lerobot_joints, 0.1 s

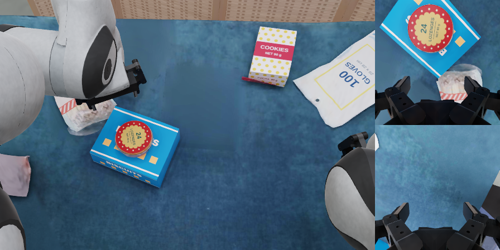R joints -1 -23 0 -157 0 133 25, 372 -253 213, -1 0 -100, -94 -34 1, 85. L joints -6 20 2 -121 -1 141 106, 578 199 119, 0 0 -100, -42 91 0, 85. Camera 164 16 870, 43 3 -90, 6 -100 0
{"right_j1.pos": -0.7, "right_j2.pos": -23.4, "right_j3.pos": 0.4, "right_j4.pos": -157.0, "right_j5.pos": 0.0, "right_j6.pos": 133.4, "right_j7.pos": 24.5, "right_grip.pos": 100, "left_j1.pos": -6.5, "left_j2.pos": 20.3, "left_j3.pos": 1.6, "left_j4.pos": -120.8, "left_j5.pos": -1.3, "left_j6.pos": 140.9, "left_j7.pos": 106.1, "left_grip.pos": 100}

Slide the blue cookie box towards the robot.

{"right_j1.pos": -0.8, "right_j2.pos": -23.4, "right_j3.pos": 0.5, "right_j4.pos": -157.1, "right_j5.pos": -0.1, "right_j6.pos": 133.4, "right_j7.pos": 24.5, "right_grip.pos": 100, "left_j1.pos": -6.5, "left_j2.pos": 21.1, "left_j3.pos": 1.6, "left_j4.pos": -120.9, "left_j5.pos": -1.4, "left_j6.pos": 141.7, "left_j7.pos": 106.1, "left_grip.pos": 100}
